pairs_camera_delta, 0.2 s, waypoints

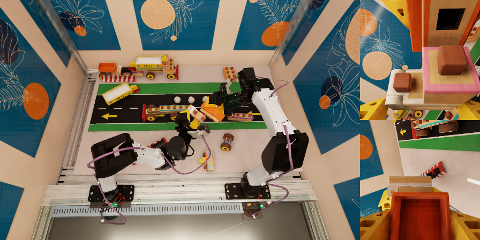R 131 -52 841, -82 25 51, 56 50 66, 52. L 51 -16 858, 30 -86 40, 56 50 66, 63. Camera 943, 0 -50 -87

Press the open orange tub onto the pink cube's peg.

R: position x=-1 y=-4 z=+6 rotation rx=-0.6 ry=-0.6 rz=-0.1 grip=-41 | L: position x=+0 y=+0 z=+1 rotation rx=-0.4 ry=-0.1 rz=-0.5 grip=-41
